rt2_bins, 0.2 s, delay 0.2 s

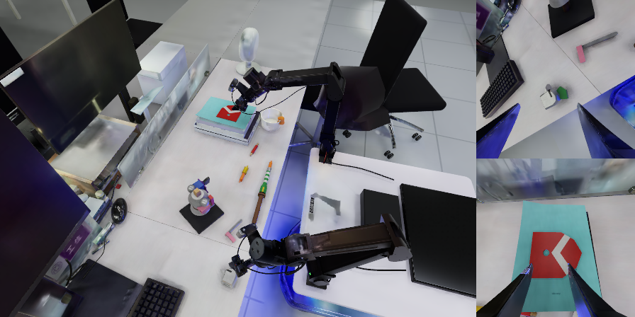R 462 -335 164, 67 -2 -74, -8 -100 -4, 53. L 264 344 123, 64 -1 -77, -57 -68 -46, 88. Camera 201 627 1023, 16 -60 -79, -97 -26 0

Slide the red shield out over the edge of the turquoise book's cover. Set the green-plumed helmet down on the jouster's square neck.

0 148 123 126 131 144 128 104 133 140 121 126 157 93 67
